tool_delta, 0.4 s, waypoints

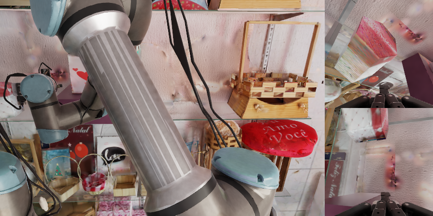R -429 261 845, -34 26 90, -7 -96 25, 0. L -689 298 800, 44 58 69, 78 -63 3, 1. Camera 421, 1 38 93, 100 -1 0

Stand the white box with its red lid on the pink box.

R526490516495498498501 L509469490498504476499
